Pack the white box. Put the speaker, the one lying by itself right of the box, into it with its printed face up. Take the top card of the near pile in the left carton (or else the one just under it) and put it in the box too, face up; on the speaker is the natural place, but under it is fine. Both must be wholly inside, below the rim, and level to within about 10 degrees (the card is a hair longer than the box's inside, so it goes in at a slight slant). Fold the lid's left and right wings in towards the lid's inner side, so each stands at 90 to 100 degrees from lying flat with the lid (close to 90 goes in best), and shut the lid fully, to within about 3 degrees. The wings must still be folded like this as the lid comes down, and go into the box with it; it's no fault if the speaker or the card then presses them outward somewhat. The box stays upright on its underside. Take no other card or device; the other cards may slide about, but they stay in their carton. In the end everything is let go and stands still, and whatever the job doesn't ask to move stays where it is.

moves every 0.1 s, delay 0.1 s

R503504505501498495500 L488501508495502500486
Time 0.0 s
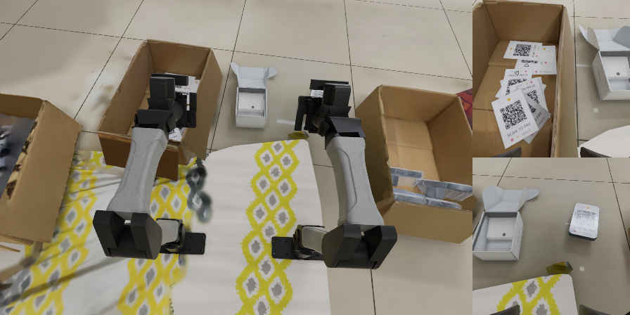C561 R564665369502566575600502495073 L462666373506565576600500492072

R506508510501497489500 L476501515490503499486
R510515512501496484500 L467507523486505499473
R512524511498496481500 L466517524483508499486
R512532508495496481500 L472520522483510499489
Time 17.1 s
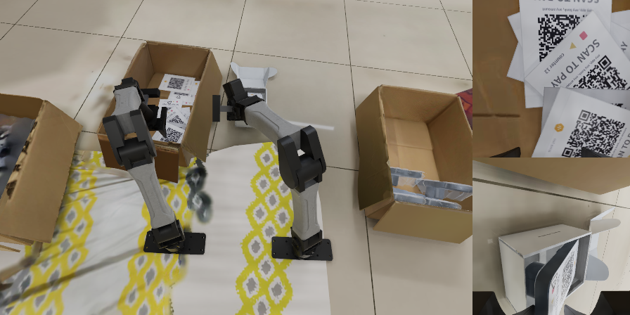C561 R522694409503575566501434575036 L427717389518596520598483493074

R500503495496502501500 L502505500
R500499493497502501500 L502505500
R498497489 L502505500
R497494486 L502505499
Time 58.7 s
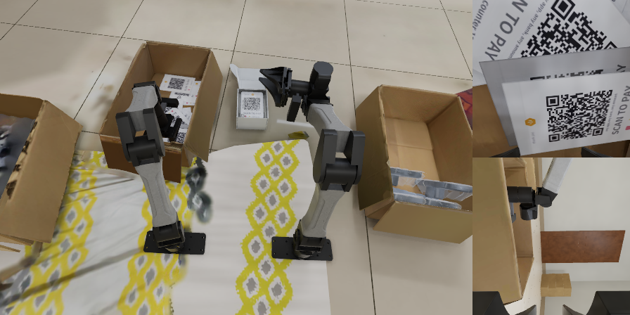C561 R525651409401500517500400502032 L437718377512599494598487482075

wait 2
L501498500500501499500
L502497500500501498500
L502496501500500496500
L503494501500500495500
L501493502500501494500
L496493504501501495500
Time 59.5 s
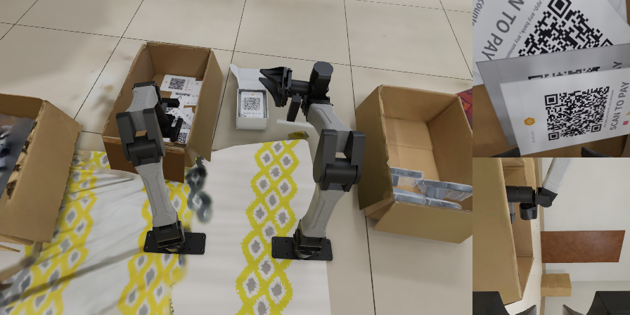C561 R525651409401500517500400502032 L440717375519598492597480483075

L491493507503501497500
L486494509504501498500
L483494508503501498500
L481494508503500498500
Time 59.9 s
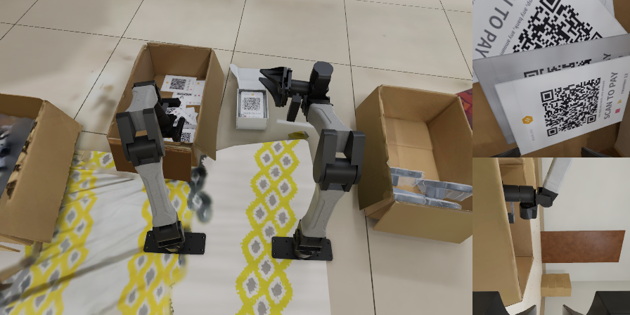C561 R525651409401500517500400502032 L443716375527596491595472484075

L480496509503500499500
L479496508503501499500
L479496508503501499500
L480497508503501499500
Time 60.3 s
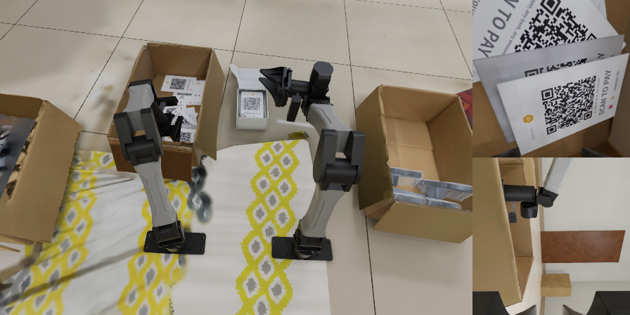C561 R525651409401500517500400502032 L443714375534594491593465485075

L480497508503501499500
L479497507503501499500
L480497507503501499500
L480497507503501499500
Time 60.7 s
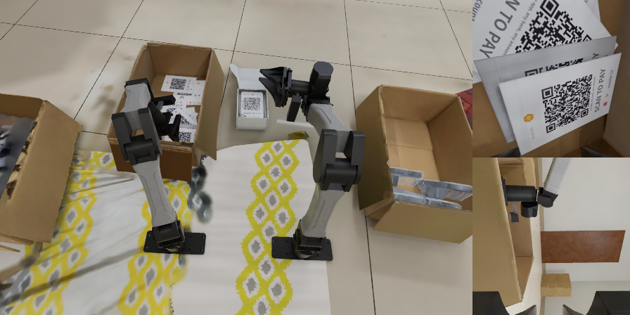C561 R525651409401500517500400502032 L443713375540591491590459486075

L480498507503502499500
L480498506503501499500
L479499506503501499500
L479499506503501499500
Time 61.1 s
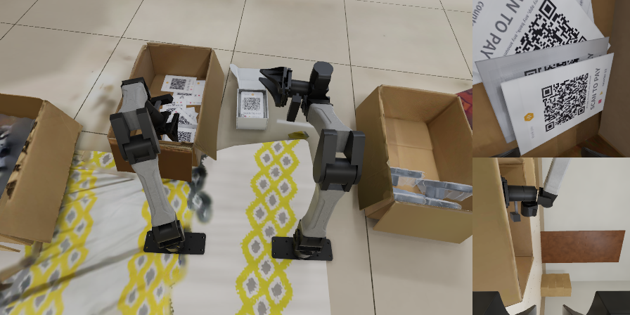C561 R525651409401500517500400502032 L443712376547588491587453487075

L480499506503501499500
L480499505504501499500
L480500505504501501500
L480500505503502503500
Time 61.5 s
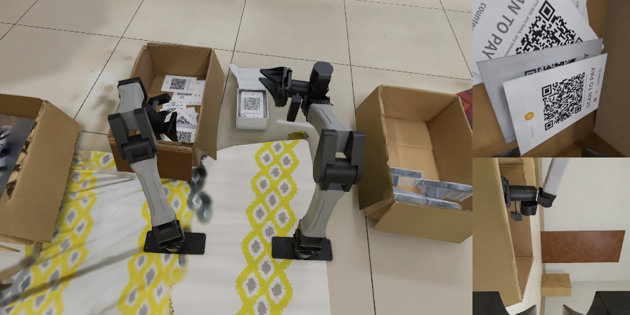C561 R525651409401500517500400502032 L442712376551586492585448487075

L480501505503502504500
L480502504503502505500
L480502504502502505500
L481502503502502505500
